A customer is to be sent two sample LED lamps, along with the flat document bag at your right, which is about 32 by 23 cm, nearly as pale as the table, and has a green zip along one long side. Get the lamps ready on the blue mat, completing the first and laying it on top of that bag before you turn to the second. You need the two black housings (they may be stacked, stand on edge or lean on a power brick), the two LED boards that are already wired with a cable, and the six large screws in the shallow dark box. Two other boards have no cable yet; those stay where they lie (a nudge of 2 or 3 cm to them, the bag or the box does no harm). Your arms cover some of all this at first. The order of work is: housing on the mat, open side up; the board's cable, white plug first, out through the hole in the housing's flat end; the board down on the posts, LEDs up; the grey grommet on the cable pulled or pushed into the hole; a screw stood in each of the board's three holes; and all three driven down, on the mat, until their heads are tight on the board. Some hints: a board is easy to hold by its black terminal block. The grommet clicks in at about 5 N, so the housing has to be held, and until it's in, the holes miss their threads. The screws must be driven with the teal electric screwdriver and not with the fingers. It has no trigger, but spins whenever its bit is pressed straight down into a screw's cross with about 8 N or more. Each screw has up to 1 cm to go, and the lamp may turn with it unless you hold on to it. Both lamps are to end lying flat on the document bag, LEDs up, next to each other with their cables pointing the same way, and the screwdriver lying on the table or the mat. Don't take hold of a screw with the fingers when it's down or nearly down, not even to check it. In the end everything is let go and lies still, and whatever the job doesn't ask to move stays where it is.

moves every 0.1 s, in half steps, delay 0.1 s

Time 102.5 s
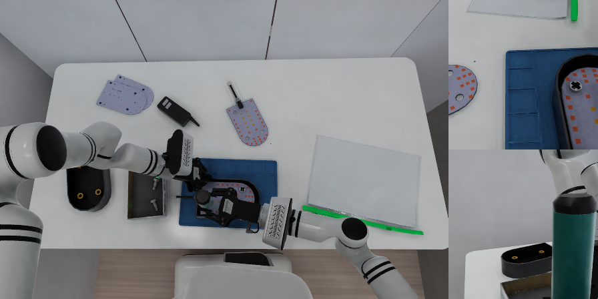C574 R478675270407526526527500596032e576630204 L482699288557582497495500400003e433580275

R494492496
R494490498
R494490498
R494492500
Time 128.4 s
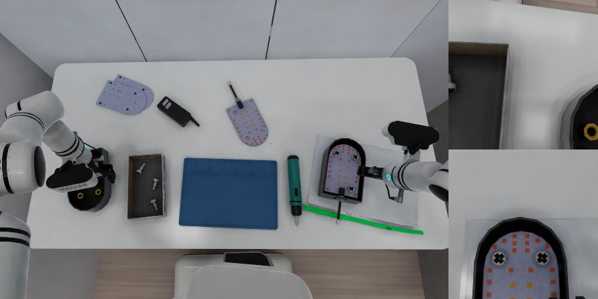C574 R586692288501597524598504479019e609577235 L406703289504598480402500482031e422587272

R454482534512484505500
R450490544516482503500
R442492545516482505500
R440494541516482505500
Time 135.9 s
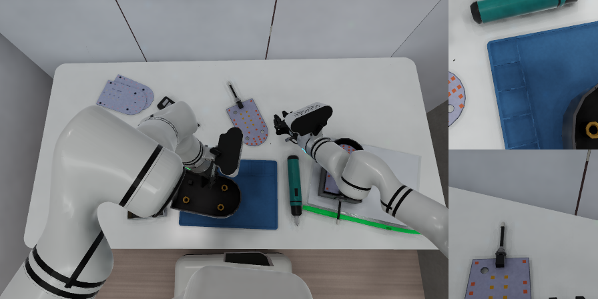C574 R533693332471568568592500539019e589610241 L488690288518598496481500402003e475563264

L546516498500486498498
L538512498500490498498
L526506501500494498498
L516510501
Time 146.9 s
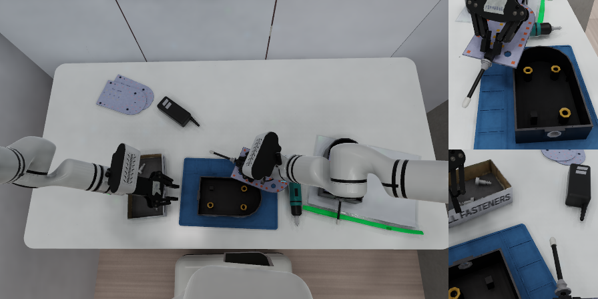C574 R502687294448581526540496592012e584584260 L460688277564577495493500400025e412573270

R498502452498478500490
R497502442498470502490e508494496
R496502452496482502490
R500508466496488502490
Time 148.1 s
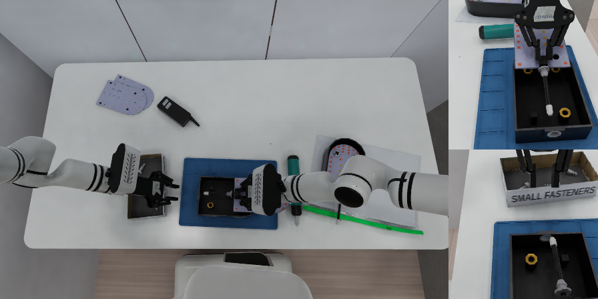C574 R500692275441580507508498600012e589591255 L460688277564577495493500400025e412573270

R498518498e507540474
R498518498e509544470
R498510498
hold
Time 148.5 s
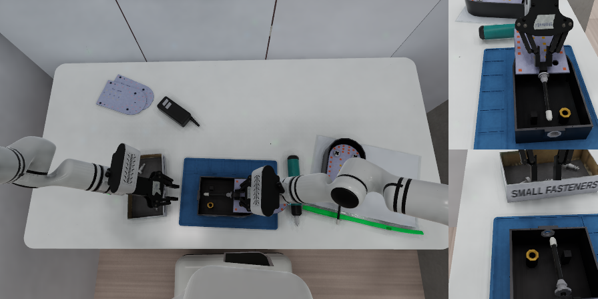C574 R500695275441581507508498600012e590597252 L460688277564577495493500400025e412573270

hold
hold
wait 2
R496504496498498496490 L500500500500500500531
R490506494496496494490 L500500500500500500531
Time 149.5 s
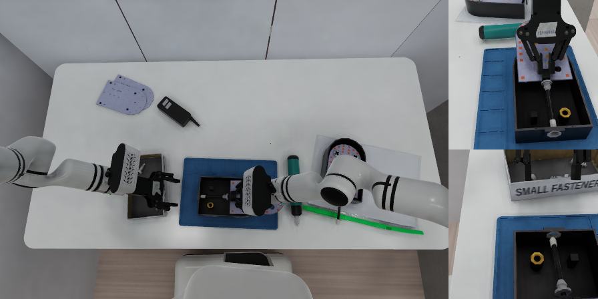C574 R496696274443582504507499600012e586599253 L460688277564577495493500400055e412573270

R468502504 L510514500
R464504504 L522530501
R460504502 L530538499
R462504502e472522501 L530536497
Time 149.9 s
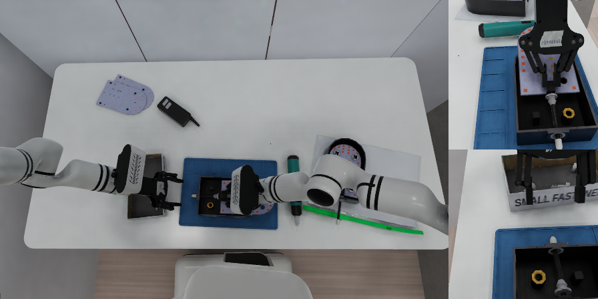C574 R490697275443582504507500600012e582602254 L463691278564577496493500400055e413576270

R478502501e484520495 L518522497
R482502501 L516520499
R482504503 L516522501
R480502503 L518522499
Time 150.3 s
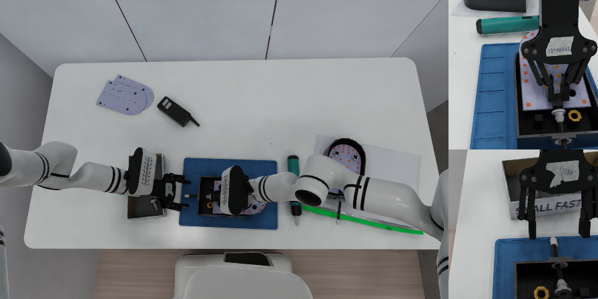C574 R485698275443582504507500600012e578605254 L467696277564577495493500400055e415581270

R488500501 L510512498
R490500502500500504490 L510510500
R486502503 L510512500
R486504503500502506490 L512512499
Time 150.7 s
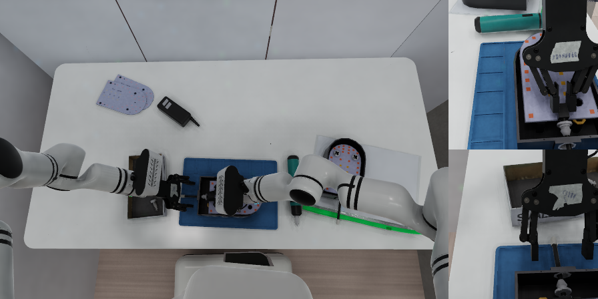C574 R482699275442581504507500600012e576607254 L469699277564577495493500400055e417584271

R488500501 L508508498
R496502502501502512490 L508508500
R496504502503500520490 L508512500
R502508504499504518490 L508510500
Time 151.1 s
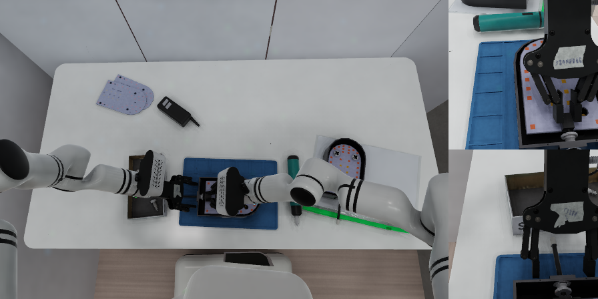C574 R480699275436577504505499600012e576609252 L471701277564577495493500400055e417585270

R502504506498506510490 L504506498
hold
hold
hold
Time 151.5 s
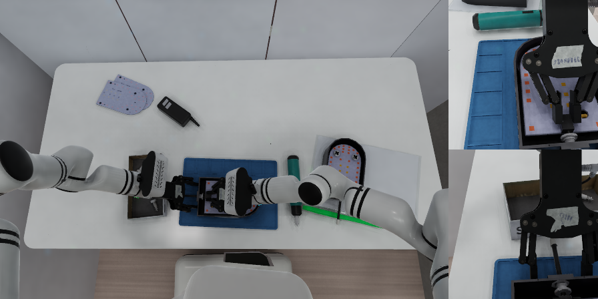C574 R480699275431572505507500600012e578613247 L471702277564577495493500400055e418586270

hold
R498500500
R494500502
R492500502
R490498502
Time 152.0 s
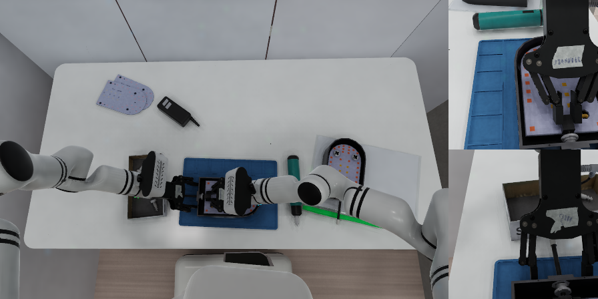C574 R479699275431572505508501600012e578613248 L471702277564577496493500400055e418587270

R492498502
R492496502
R490496502502498502490
R488496501
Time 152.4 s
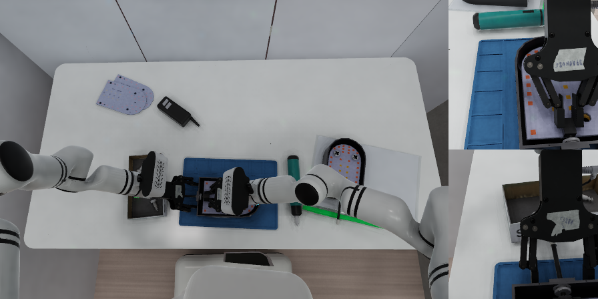C574 R478699275432573505508500600012e577613248 L471702277564577496493500400055e418587270

R488496501
R488494501
R488494501
R488494501
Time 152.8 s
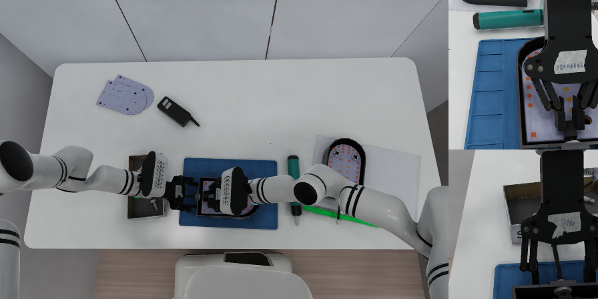C574 R478699275431573505507501600012e577613248 L471702277564577496493500400055e418587270

R500500500500500500490
hold
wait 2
R498500500500500500514 L484476501500500502465
R498500500500500500511 L466456502500498502465
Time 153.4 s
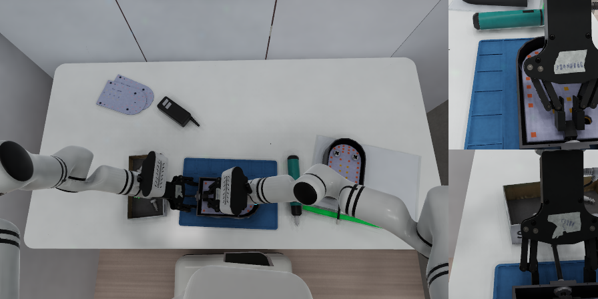C574 R478699275432573505508501600013e577613249 L471701277564577495493499400049e418585270

R518480499498500500508 L449448510494490506477
R538460498498502500500 L443452509485480511494
R548456496488512497500 L455464512483476515500
R549464488478518495500 L463476512481474517500
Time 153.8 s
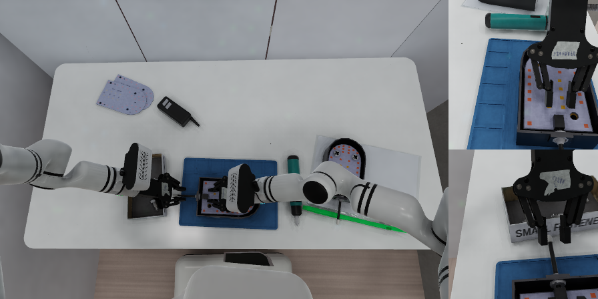C574 R483695275432573504511505599022e582609249 L463692277561579495504491400021e415575271

R547470488474518493500 L465484510481472517500
R543474490474518495500 L465488512483472517500
R540474492476520495500e526474497 L463492510483472517500
R541476490476522493500 L465492510483472517500
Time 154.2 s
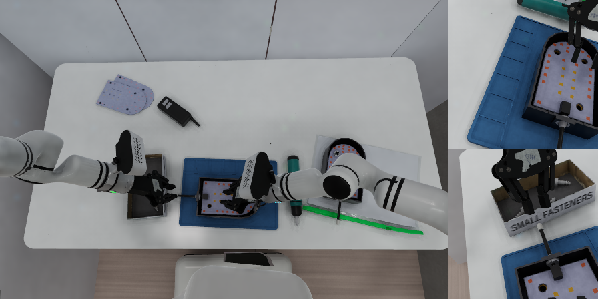C574 R492689273436576500527523594022e589602249 L457688278553584495526478406020e419567272

R541476490476522493500 L465494510483470517500
R541474490476522493500 L465494510485470517500
R540474492476522491500 L466496508485470517500
R538474492476522491500 L468498508485470517500
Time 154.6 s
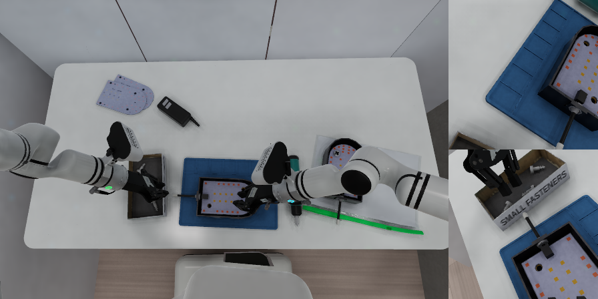C574 R501685271440580496545538581022e594595249 L451687279545589494550470419020e423562273

R540474492478522491500 L466500508487470517500
R540476492478522491500e518476491 L466500508487468517500
R540476492478522491500e516476491 L466500508487468517500
R540474492476524491500 L468502508489470518500
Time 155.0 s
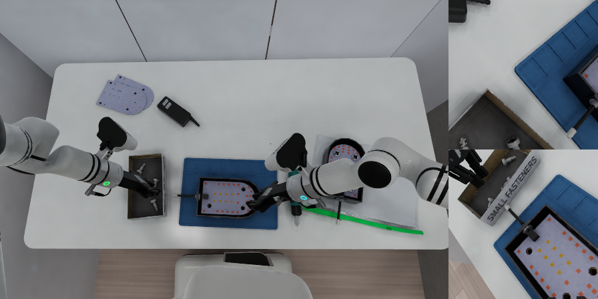C574 R510680269444583492561547564022e597589248 L445687280536593494571468437020e429560274

R542476492478524489500 L468506508491468518500
R540476492480524489500 L466508508491468518500
R522484493488512495500 L478506505495482512500e526504503
R520486497490510496500 L480510507498486510500e524508503
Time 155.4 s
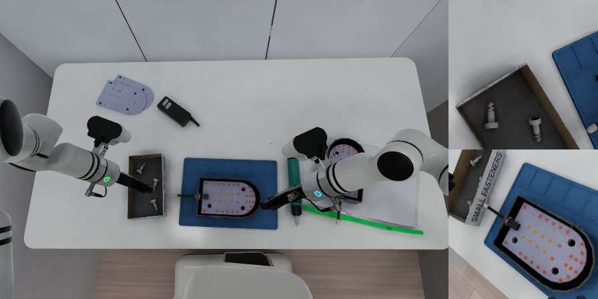C574 R518676267448585488574551544022e600583247 L440688281527596494586473458020e434560274

R524486497488514493500 L478512505493480512500
R526486497488514491500 L476512507495480512500
R514490497494508496500 L486506507500492508500
R510492496496504498500 L490502504
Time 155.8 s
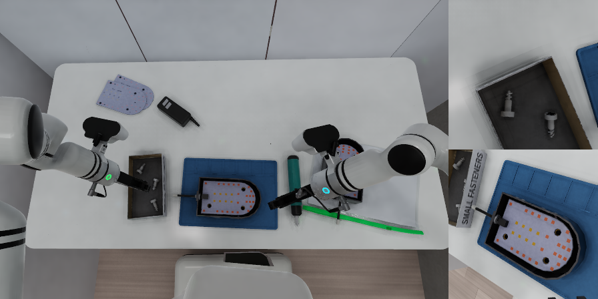C574 R522674266450586487580551532022e601580247 L437690282522597493592477470020e438561275

R512492497494508496500 L494500504
R514492497492508496500 L492500504
R512490497494506496500 L492500506
R512492499494508496500 L492500506
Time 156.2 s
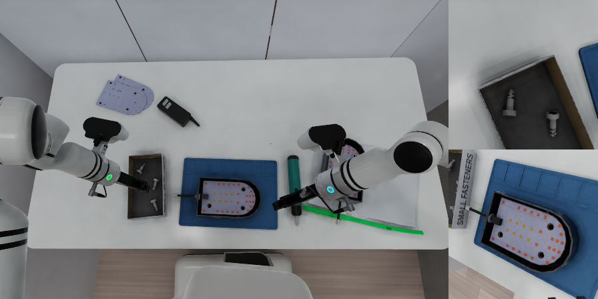C574 R525672265452586485583550525022e602578246 L437690282522597493593477470020e439562275

R512490497494506498500e504498494 L494500504
R508494496
R504498502
hold
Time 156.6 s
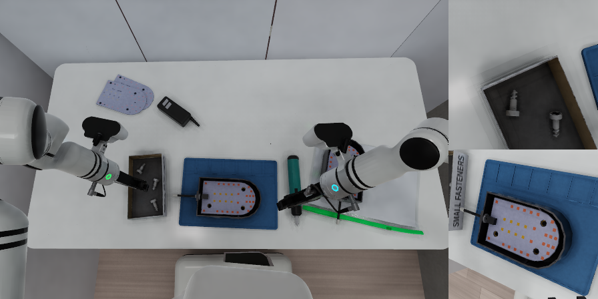C574 R527671265453587484584550520022e603577246 L436691282521598494593478470020e439562275

hold
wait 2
L509520514500500498493
L517538527500500498493
L515532515
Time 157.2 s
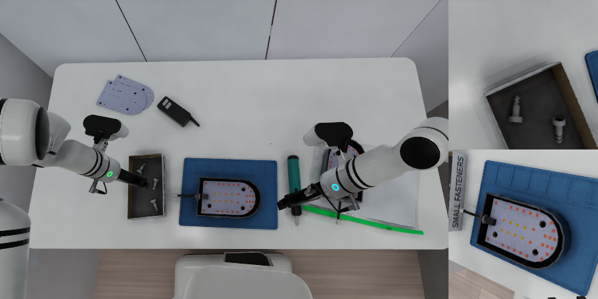C574 R527671265453587484584550520022e603577246 L437693285521598494593478470016e439564275

L514530503
L512534499
L512532499
L508526496
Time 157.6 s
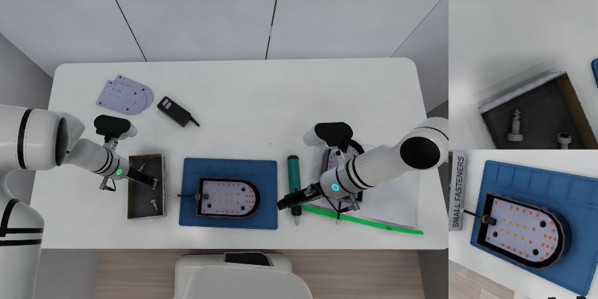C574 R527671265453587484584550520022e603577246 L439699287521598494593478469014e440570276

L506522496
L506520494
L506518496
L506514496
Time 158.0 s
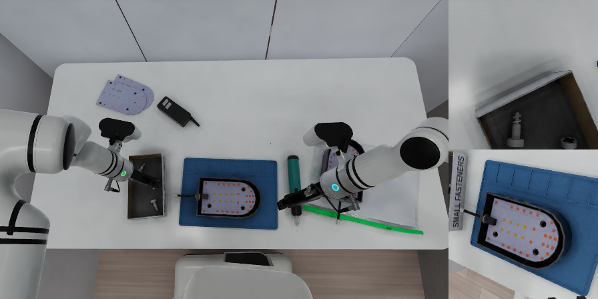C574 R527671265453587484584550520022e603577246 L440703286521598494593478469014e440574276

L506514496
L506516496
L506512496
L504506498
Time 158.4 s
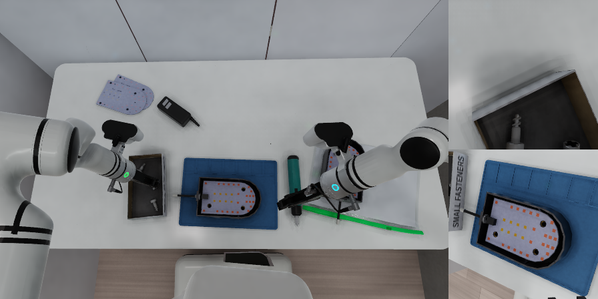C574 R527671265453587484584550520022e603577246 L441705286521598494593478469014e440576276

L504502498
L502502496
L502502496
L502502496
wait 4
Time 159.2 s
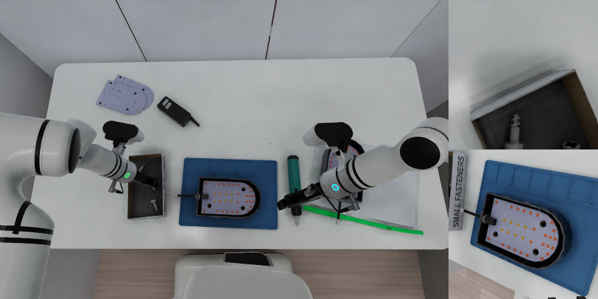C574 R527671265453587484584550520022e603577246 L441706286522597494593478470014e440577276

L500500500500500500493
L500500500500500500492
hold
hold
hold
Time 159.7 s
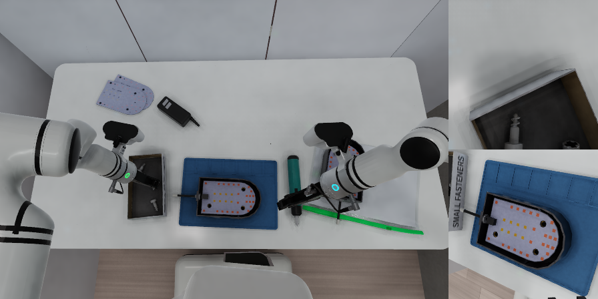C574 R527671265453587484584550520022e603577246 L441706286522597494593478470008e440577276

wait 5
L496494496502512504500
L490490492506524506500
L490492492508530508500
L486494489508528508500
L486496489508530508500
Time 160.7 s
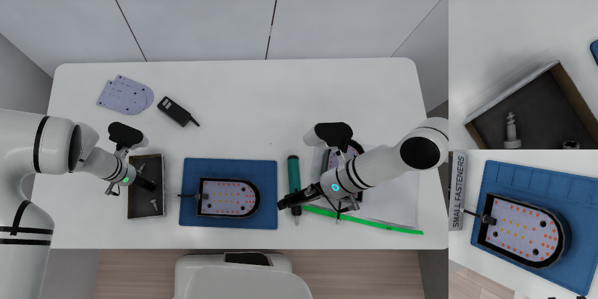C574 R527671265453587484584550520022e603577246 L439705284516599494587483453008e441574276

L484496489508530510500
L486498491508530510500
L488498489508530508500
L492496496504516504500
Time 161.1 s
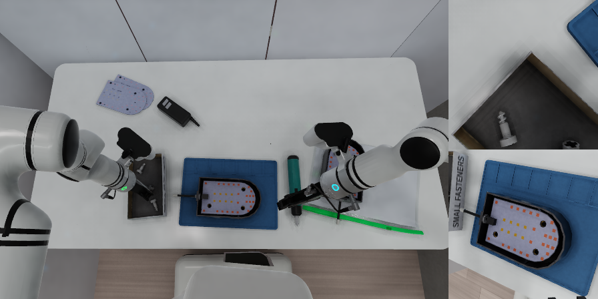C574 R527671265453587484584550520022e603577246 L436705281508600497573492433008e442571276

L492496496502512504500
L490498496504522508500
L492498494504520506500
L492502496504518506500
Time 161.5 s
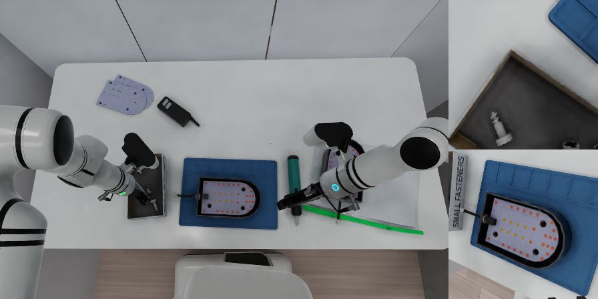C574 R527671265453587484584550520022e603577246 L434705279504600498564496423008e441570276

L490506496504516506500
L494506494502512504500
L494502498e504502500
Le508502500
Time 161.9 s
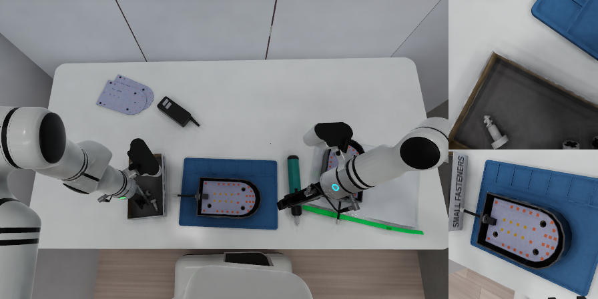C574 R527671265453587484584550520022e603577246 L433706278500600500555500417008e439569276

hold
hold
L498500502500500500516
L498500502500500500516
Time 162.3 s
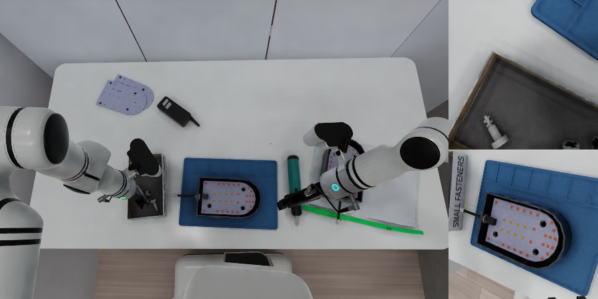C574 R527671265453587484584550520022e603577246 L433706278500600500556500417010e439570276

L500500502500500500511
hold
hold
hold
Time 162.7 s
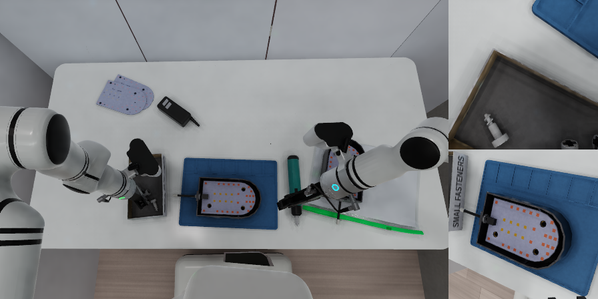C574 R527671265453587484584550520022e603577245 L433706278500600500556500417023e442570275

hold
L504498502491500512500
L508496504483500525500
L522496511481514529500
L520498507481514529500
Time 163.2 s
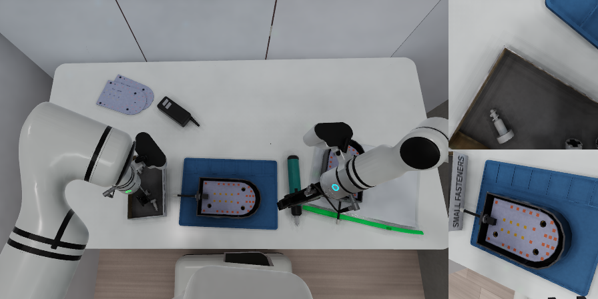C574 R527671265453587484584550520022e603577245 L433705279489599492559500420023e460576272

L516502505479508529500
L516504505479506527500
L512506501487508513500
L508508496496506502500
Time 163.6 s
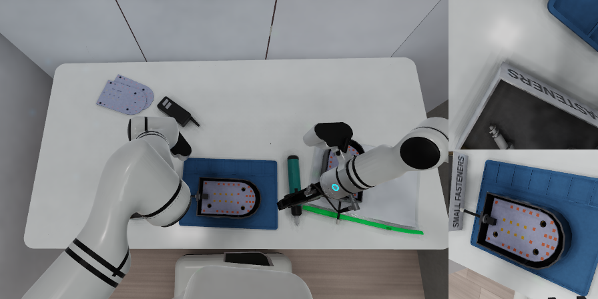C574 R527671265453587484584550520022e603577245 L435705280470593480557501418023e473588263

L498502496
hold
hold
L500500498500500500487
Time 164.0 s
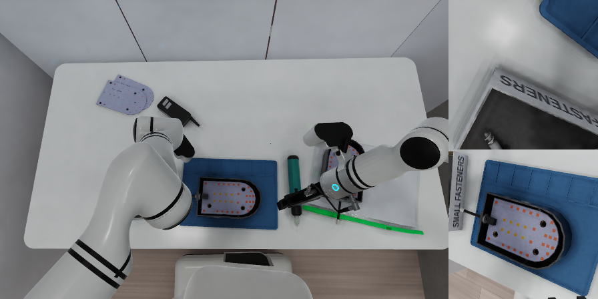C574 R527671265453587484584550520022e603577245 L436705280469593479556500417023e473590263

L500500498500500500487
L502502500500500500492
L502502500500500500494
L500500500500500500494
